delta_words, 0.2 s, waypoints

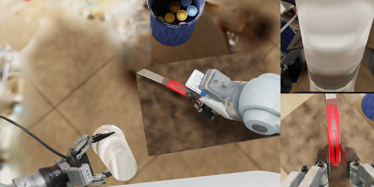R 128 984 256, -30 91 29, 48 -12 87, 17. L -54 1013 134, 83 32 45, 31 40 -86, 76. Camera 1205, 0 97 26, 100 0 0

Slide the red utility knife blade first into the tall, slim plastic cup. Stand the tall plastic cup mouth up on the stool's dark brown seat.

R right 4 up 12 away 17 ccw 9 tipright 3 close 17 L right 13 up 21 away 9 tipaway 7 cw 3 tipleft 2 close 41
